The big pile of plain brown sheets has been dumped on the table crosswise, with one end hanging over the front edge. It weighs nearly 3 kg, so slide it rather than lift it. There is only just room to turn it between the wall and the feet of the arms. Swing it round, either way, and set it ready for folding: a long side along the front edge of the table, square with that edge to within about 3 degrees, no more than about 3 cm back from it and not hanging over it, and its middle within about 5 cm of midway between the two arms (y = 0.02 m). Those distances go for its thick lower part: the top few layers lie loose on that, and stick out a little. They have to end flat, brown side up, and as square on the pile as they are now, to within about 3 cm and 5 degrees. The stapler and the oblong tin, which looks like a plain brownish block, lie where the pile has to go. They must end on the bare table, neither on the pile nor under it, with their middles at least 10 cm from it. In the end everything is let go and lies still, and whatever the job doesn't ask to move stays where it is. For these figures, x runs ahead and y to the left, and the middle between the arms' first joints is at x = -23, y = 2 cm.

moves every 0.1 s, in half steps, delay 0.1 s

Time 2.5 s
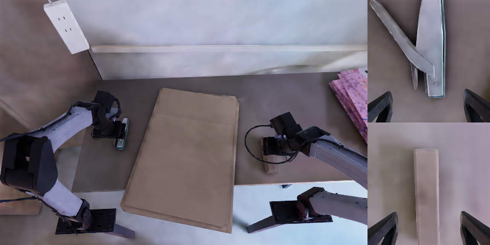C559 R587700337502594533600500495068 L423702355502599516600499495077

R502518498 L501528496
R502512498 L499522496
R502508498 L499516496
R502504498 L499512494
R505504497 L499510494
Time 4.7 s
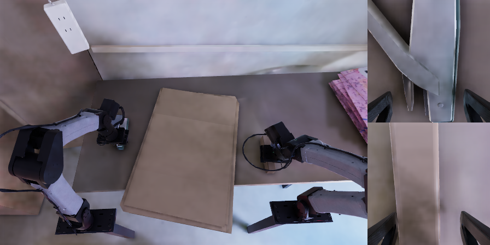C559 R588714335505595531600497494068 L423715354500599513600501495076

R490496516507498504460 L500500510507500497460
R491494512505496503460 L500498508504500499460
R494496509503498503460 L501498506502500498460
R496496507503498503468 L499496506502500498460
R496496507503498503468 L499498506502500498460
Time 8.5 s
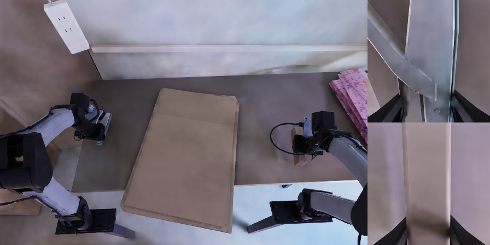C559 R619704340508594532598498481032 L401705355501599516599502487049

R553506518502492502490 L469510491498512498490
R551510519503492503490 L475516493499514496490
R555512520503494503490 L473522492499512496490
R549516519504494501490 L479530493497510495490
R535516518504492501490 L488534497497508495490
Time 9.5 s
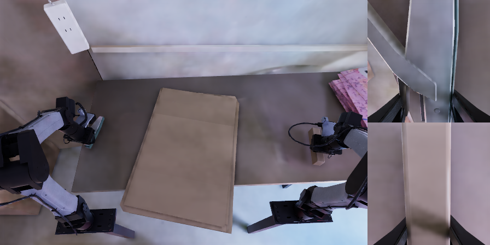C559 R637708343508595531598498480032 L391709354501599516598503479049

R500520508503496503490 L504530499497502493490
R501524504 L504532499497502495490
R498528502 L505532497497502495490
R497528497499496506490 L504528499497500495490
R491524494499496506490 L505524497497500495490
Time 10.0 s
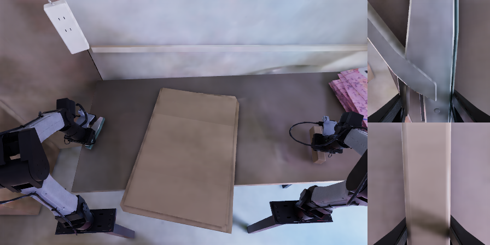C559 R639710345510594533598497481032 L391711354501599516598502479049

R489520494499496506490 L504522499497500495490
R487518493499496506540 L504518499497500495531
R487518493498496508540 L505518497497500495531
R486518491496498507534 L505518495497500495528
R485520486494498507500 L506520491495500495500
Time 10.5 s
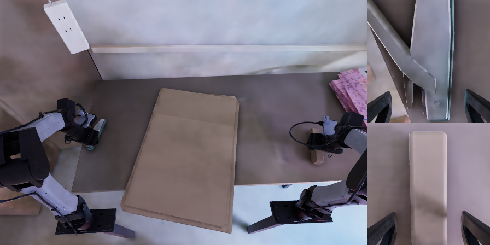C559 R640710346509593535598497482071 L391712356501598518598503479079

R487518485492498507500 L505520487493500494500
R490512490495498505500 L505518487493500494500
R495504495 L505514487495500497500
R497502495 L504506491
R497502495 L501502494
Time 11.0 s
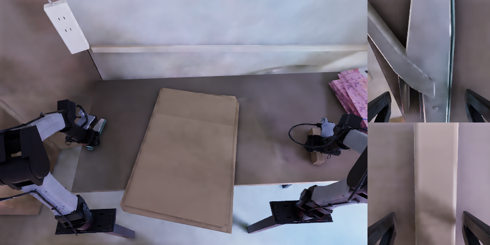C559 R638712345506594533598500483071 L391714354503599516598500479079

R499500496
hold
hold
hold
hold
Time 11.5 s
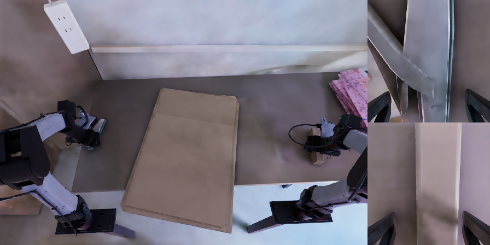C559 R638713344506594532598500483071 L391714354503599516598500479079

hold
R503450503 L500462498
R506402501 L500424500
R487388524505490503500 L517408516499500494500
R465396540511478506500 L534400534504500489500
R434446541509466516500 L555428538502498480500
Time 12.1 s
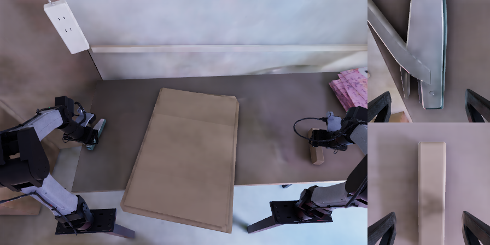C559 R639698348505593536599500485071 L392705356505599515598498479079

R413478543505458524500 L574456534498498473500
R431490536504466519500 L565478522493496476500
R435492547508466518520 L568492527491496476460
R433490555512464519520 L568494535493494474460
R444488551513468515511 L560490535497496477467
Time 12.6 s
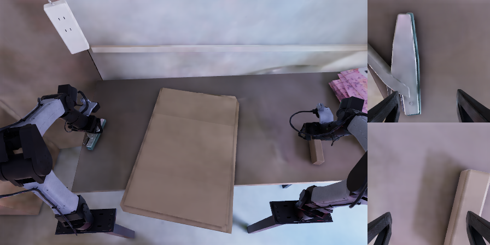C559 R625698354486592536599513507091 L403701362518597513597485480040

R440486559515466516500 L565488539497496475487
R435484564517462518500 L570488544498494473493
R445484558517468516500 L561488540499496477500
R438486560517464516500 L567490539497496477500
R434484561519462518500 L571488542497496475500
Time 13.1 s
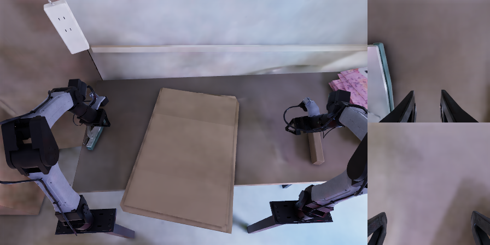C559 R615698362469588535594522527091 L413700369531594512594472481028

R441484557517468516500 L561488540499496477500
R436484560517466518500 L567490541497496475500
R432486559516462520500 L572490544498496473500
R440486552515466517500 L563488540499496477500
R434488551514464519500 L571488542499496475500
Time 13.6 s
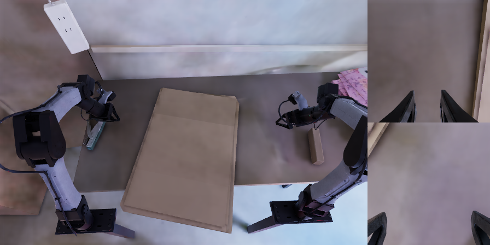C559 R605698373453582533583528548091 L424701376543590511590459484028

R428486550514462521500 L574486545498496473500
R437486546514468519500 L564488544499496475500
R431488546514464521500 L568488547500498473500
R427488546514462521500 L574488547500496473500
R437488544512466519500 L564486544501498476500
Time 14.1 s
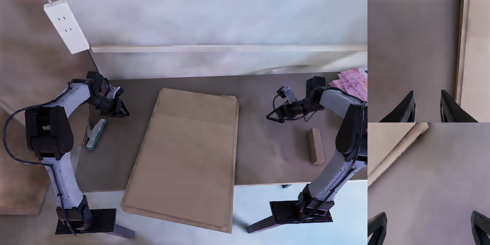C559 R594698383440575528569531566091 L434700383554584510584447487028

R430490542510464521500 L572488544500498473500
R424490539509460522500 L576488547500498471500
R436490533508466520500 L564488544501498476500
R430492532508464522500 L566492543501498476500
R426492529505462524500 L569494541499498475500
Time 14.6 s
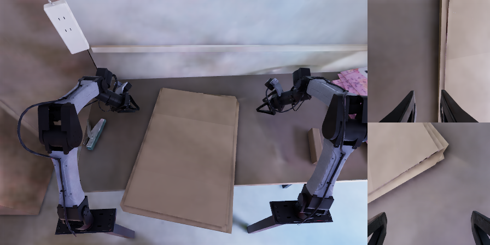C559 R584698392428567519550531581091 L444701389564576509577437489028

R436490529506466522500 L557494539501498478500
R429496526506464522500 L558500537501500484500
R424498520503460523500 L554504532503500488500
R435496519502466521500 L547502530504500493500
R431506518496476518500 L544508526504500493500
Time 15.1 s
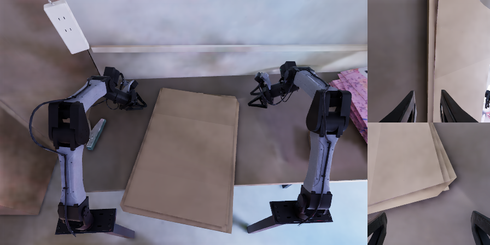C559 R572698404420559507528526592091 L452703395569572509572431491028

R433512506491486514500 L538512524503500495500
R438510513492490510500 L534512524505500495500
R445518511492494509500 L530514521505500495500
R456524507490498508500 L527512518505500495500
R465528503488500508500 L525512518505500497500
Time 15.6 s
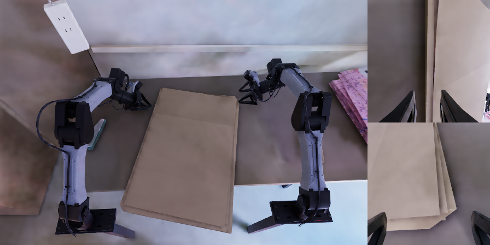C559 R563702407418557501520527594091 L455706397570571509572431491028

R470526506490502506500 L522514513
R476518505494500507500 L520510510
R477514501495500505500 L518508510
R479514502497500505500 L518510510
R480518500495500505500 L519512508
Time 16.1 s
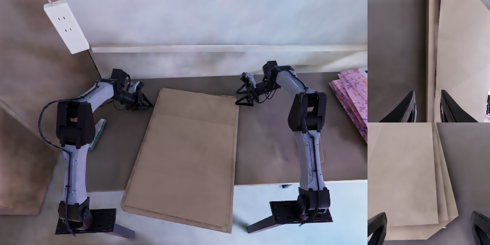C559 R561705409417556501521528594091 L456708397570571510571430491028

R480524498495500505500 L519516508
R479530493491500504500 L517516506
R481532492491500504500 L517516506
R481524492491498504500 L516514503
R484520490491498504500 L516512503
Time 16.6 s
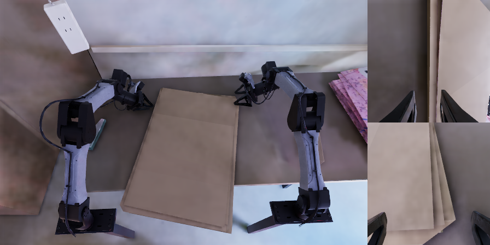C559 R560707409417556502521528594091 L457709398570570511571430490028

R486516491493498505500 L514512501
R485510493493498505500 L514512501
R485506493495498505500 L514512501
R487506493495500505500 L512510501
R491502494495500503500 L508506500
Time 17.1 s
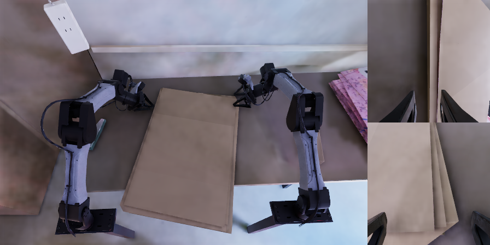C559 R559709408417555500520530593091 L458710398570570510571430490028

R497500497
L500496502
hold
hold
hold
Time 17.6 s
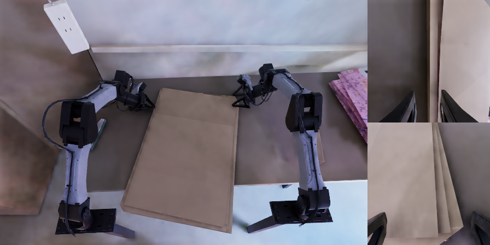C559 R558709408416554500520531593091 L459711398571570510571430490028

hold
R498506489496500501500 L516500503
R496510479494500501500 L529502506
R493510468492500500500 L546506504
R493502466494500499500 L557508502
R493506456488500491500 L559504502
R492510451484498488500 L553500503505498503500
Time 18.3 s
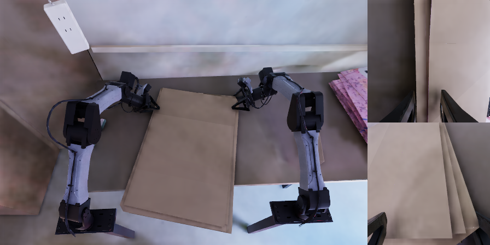C559 R557710404413550498518535592091 L466712397571570509571430490028

R489512448478498489500 L555498483506498501490
R486514444474496488500 L566496461506500499490
R503512431468500487500 L580496460506508499492
R520510418463502484500 L599496460502514500493
R532508407457506481500 L613496459498520500494
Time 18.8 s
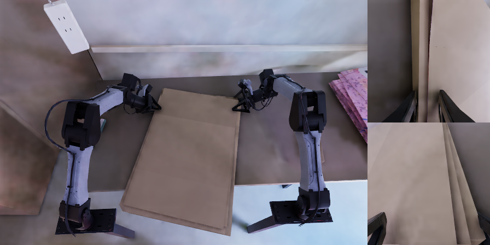C559 R558710401413550498519536592092 L467712398569571515572431490025

R543508403453506480500 L623496459498524498494
R545508397452506477500 L625496459497526495504
R544508393450506477500 L623496459497526495500
R543508386450504475500 L619496458497528493500
R540506382451504473500 L618496458499528494500
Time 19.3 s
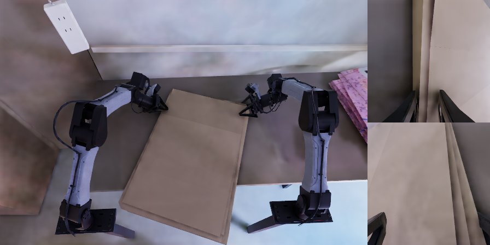C559 R567709392416554498526544586092 L477712397569572510573433485025

R536506379448502475500 L614496457502528492500
R535506375446502474500 L610496456502528492500
R532504372446502476500 L606496455504526491500
R531502366446502476500 L606496455506526491500
R528502359446502476500 L602496454506524489500
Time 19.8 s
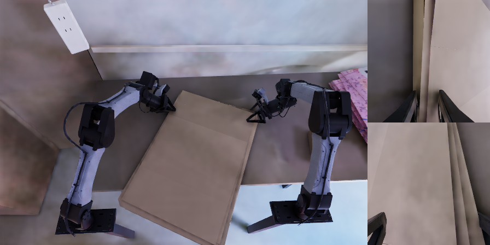C559 R574708381420560497534549580092 L486712395570572505571433478024

R523502354446502476500 L598498456506524489500
R519502353447502478500 L593500457506524489500
R515500352447502480500 L589500458506524489500
R512498351448504485500 L587500457506522489500
R508498348449506489500 L585502457508522490500
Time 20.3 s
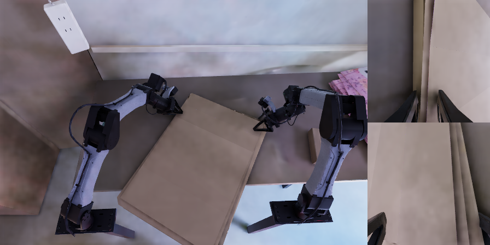C559 R580709369426567497543550575092 L494712391572570502567432471022

R505498346449508491500 L583502455508522491500
R501496345450508493500 L580504454508524491500
R496496346449510497500 L575504455508522491500
R492494345449510499500 L573506454508522490500
R488492346449510501500 L571506454508522491500
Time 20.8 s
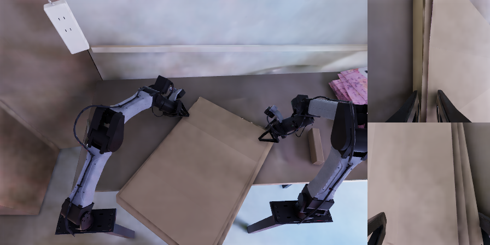C559 R585709357430571502551549571092 L502712387573568499563431464021

R486492346450510504500 L569508454508522491500
R483490343450512506500 L565508453506522491500
R479490342449512508500 L563508452506522491500
R475490341449512508500 L562510450506522491500
R471490340449512509500 L560510451506522491500
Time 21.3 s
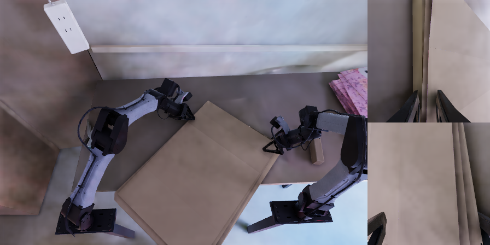C559 R587709344433574507559547565093 L509712382575566495558431458020

R469488340448512511500 L556512451506522491500
R466488362448508515500 L548512457506518493500
R464486361447510517500 L544512458506518493500
R461488357447510517500 L544512456505520495500
R460486363449510518500 L542512456505518495500
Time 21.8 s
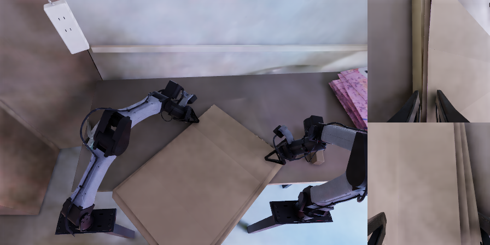C559 R588709334436576511565546561093 L513712378576564492554430453019

R460486354449510520500 L543512452503520495500
R456488351446510521500 L541514452503520495500
R456488364448508522500 L536514457503518497500
R455486359448510522500 L537514453501518496500
R454486371446506523500 L531514460501516496500
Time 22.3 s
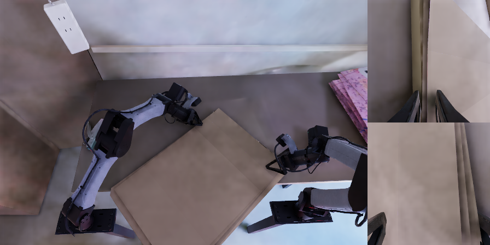C559 R588709326438577515569545556093 L517712374577563489550431448019

R454486380448504524500 L528514463501514496500
R466492411457502517500 L516508491498512498500
R477496436469502512500 L507502514498512500500
R477496438471502510500 L507502516498512500500
R489492448474500509500 L493498515498508500514
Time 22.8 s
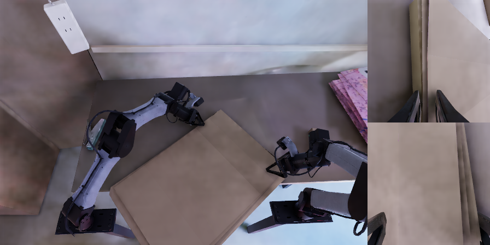C559 R588709323438577515570545555093 L520711376577562486546430445019

R497490458476500507500 L480496508498504502509
R503488466478500506500 L479492512500500500500
R506486471483500504500 L479490522
R507486477487498503500 L480488524
R507488485492498500500 L483486523503498497500
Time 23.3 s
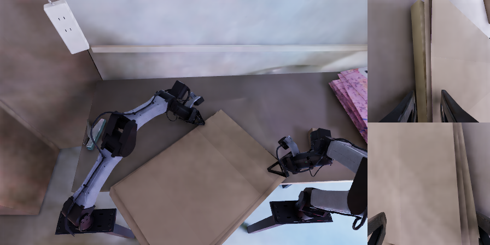C559 R589709322437577512570550551092 L518711376576563484546430446029

R508488491 L488486520
R511488496498496498500 L488488518
R514488501501498496500 L488488518505500497500
R514490503503496495500 L490488518505500495500
R512492503505496495500 L491490514
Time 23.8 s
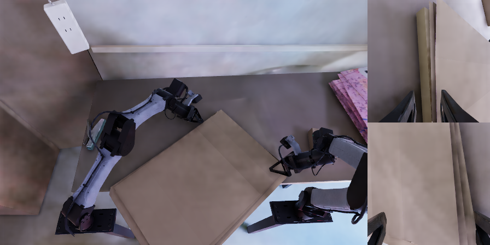C559 R590707322436576510570552549092 L516710378577562485546429446029

R510494502505496495500 L493490513
R508496502505498495500 L494492511
R508496502503498495500 L494492511
R508496502503498495500 L494492511
R508496502503498495500 L494494509
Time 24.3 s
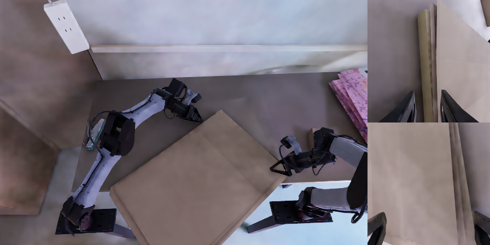C559 R590707322436576510569552550092 L516710379578561485545429446029

R508498502503498495500 L496494507
R506498501 L500494502
R504498501 L502494500
L502496498
L502496498
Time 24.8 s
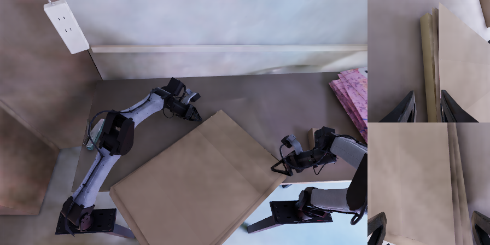C559 R591706323438577510570550551092 L515710380578561486545430445029

L502496500
L502496498
L502496498
L502496498
L502496500
L502496498
R507494506 L498490502
R514488513 L495484505
R523452509 L482450508
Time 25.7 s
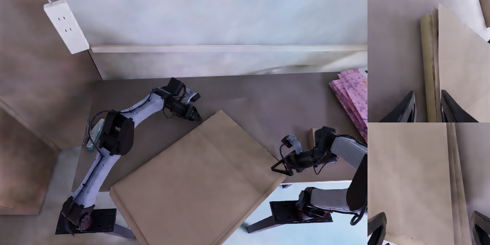C559 R592705324438578511570549552092 L515710380578561486545430445029

R529422498 L467416509
R504436480498492498500 L469422481503500507500
R473462464499484496500 L473438447504500511500
R449492450495480493500 L483452417507500516500
R458504458493486494500 L495466438511500515500
